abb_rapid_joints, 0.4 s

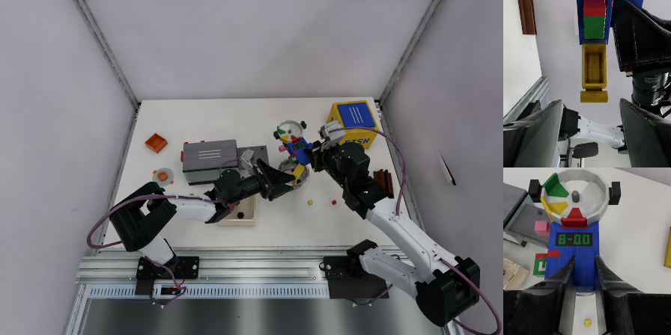R joints 27 54 41 -1 1 1, 307 -151 259, 87 43 -23, 44 -90 0, 16. L joints -52 92 34 58 14 -90, 214 -84 221, 42 -91 0, 1 0 100, 60. Camera -177 15 966, 51 2 -86, 0 -100 -2
T_ROB_R: MoveAbsJ [26.7,54.3,41.2,-1.0,0.6,0.7], vmax, fine, tool0;
T_ROB_R: g_MoveTo 15.9;
T_ROB_L: MoveAbsJ [-52.0,92.4,33.6,58.0,13.7,-90.4], vmax, fine, tool0;
T_ROB_L: g_MoveTo 59.6;

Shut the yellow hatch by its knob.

T_ROB_R: MoveAbsJ [31.0,54.7,41.1,-0.9,5.4,2.6], vmax, fine, tool0;
T_ROB_R: g_MoveTo 0.0;
T_ROB_L: g_MoveTo 60.4;
